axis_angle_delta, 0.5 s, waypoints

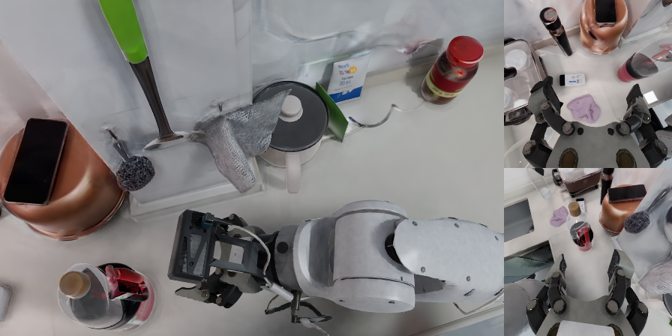R 351 46 330, 31 81 -51, 92 -38 -4, 81. L 355 446 303, 74 -30 -60, -38 -93 -1, 121. Camera 234 -10 866, 38 -11 -92, -28 -96 0

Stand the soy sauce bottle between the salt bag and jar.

right position: 0.5 12.3 0.1; rotation: -0.90 -0.02 0.43 6.7; gripper: 8.0
